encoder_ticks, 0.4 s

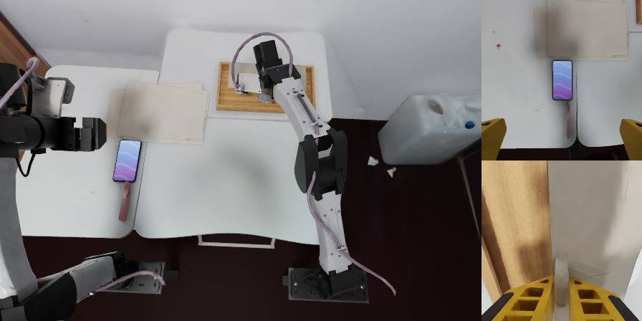R joints 19 146 132 -48 10 -73, 580 -102 72, 50 -1 -87, 87 0 50, 8. L joints 13 78 99 -83 6 12, 280 322 320, 47 0 -88, 0 -100 0, 94. Camera 19 -25 879, 36 0 -93, 4 -100 2
2267,3706,3554,1502,2167,1217,8,2197,2932,3169,1100,2120,2184,94

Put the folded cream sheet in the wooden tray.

2267,3725,3516,1564,2168,1215,4,2197,2932,3169,1100,2120,2184,94
